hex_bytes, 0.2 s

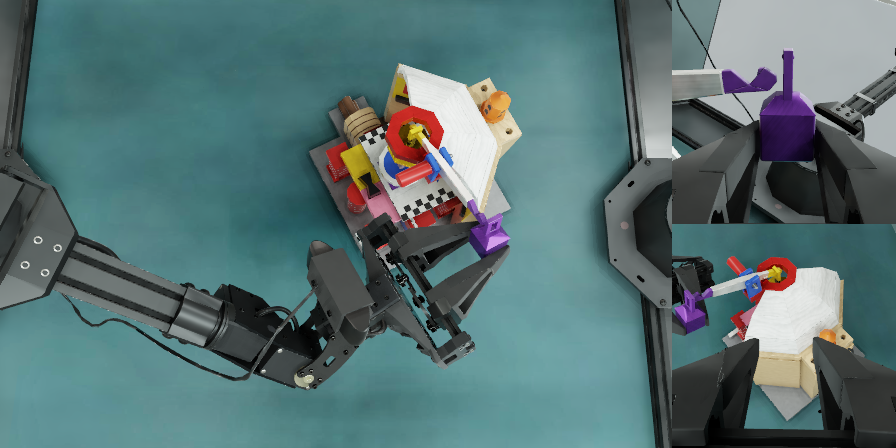R 295 375 195, -84 52 16, 21 4 98, 30. L 156 541 97, 83 -22 52, 44 -33 -84, 25. Camera 784, 3 98 21, 100 -3 0

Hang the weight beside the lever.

7FB805806800800800934805801800800800800FFF
